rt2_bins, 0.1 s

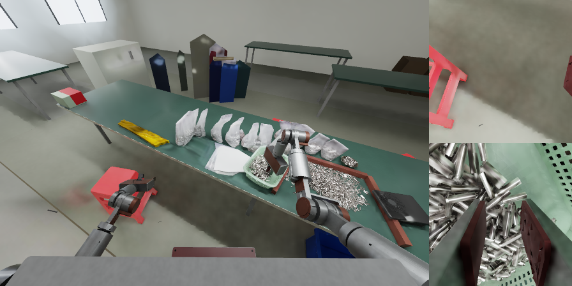R 588 -342 63, 0 -1 -100, -97 -26 1, 21. L 560 425 13, 74 1 -67, 2 -100 1, 84. Base. Camera 63 -1 816, 72 0 -69, 1 -100 0

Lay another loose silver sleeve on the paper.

0 127 127 133 128 128 127 193 128 128 128 128 128 128 0 128 128 128
